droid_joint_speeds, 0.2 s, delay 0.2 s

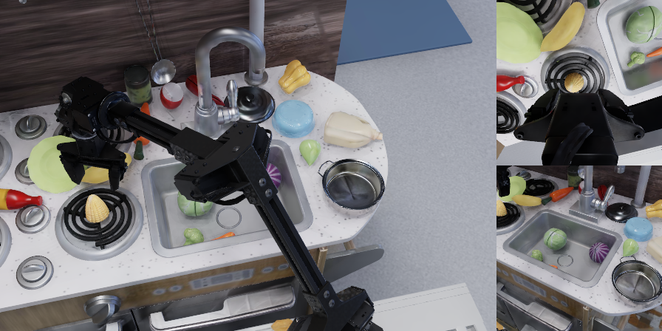R joints 37 36 -22 6 78 60, 329 273 98, -10 4 -99, -40 -92 0, 49. Camera -253 166 862, 58 -12 -80, -21 -98 0

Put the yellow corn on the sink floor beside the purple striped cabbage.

[0.04, 0.06, -0.04, 0.00, -0.04, -0.03, 0.01]
